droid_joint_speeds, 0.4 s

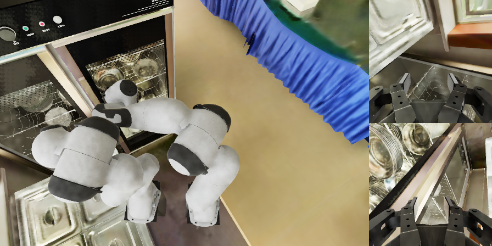R joints 49 2 9 -129 35 171 56, 379 375 429, 27 60 -75, -91 -9 -40, 42. L joints 45 -11 31 -158 137 153 77, 108 612 277, -6 78 -62, -4 62 79, 61. Camera -172 -40 1259, 48 0 -88, 4 -100 2

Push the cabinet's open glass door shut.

[0.00, 0.00, 0.00, 0.00, 0.00, 0.00, 0.00, 0.50, 0.00, 0.00, 0.00, 0.00, 0.00, 0.00, 0.00, 0.28]
